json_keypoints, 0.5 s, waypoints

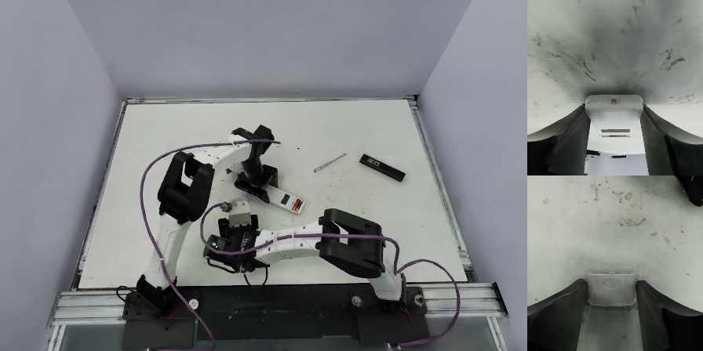R 200 97 28, 81 11 -58, 12 -99 -2, 50. L 340 6 15, -8 -15 -99, 87 -49 1, 54. Camera -170 19 950, 52 0 -85, -2 -100 -2
{"right": {"points": [103.5, 84.6, 98.0, 196.1, 132.0, 28.6, 204.3, 62.5, 27.5]}, "left": {"points": [349.1, 24.6, 133.2, 372.2, -11.8, 15.3, 307.9, 24.1, 14.6]}}

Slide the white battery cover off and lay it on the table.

{"right": {"points": [100.2, 83.7, 90.2, 198.1, 124.7, 25.8, 204.0, 61.3, 25.9]}, "left": {"points": [349.0, 24.0, 133.4, 364.2, -8.2, 15.5, 315.9, 18.9, 14.9]}}
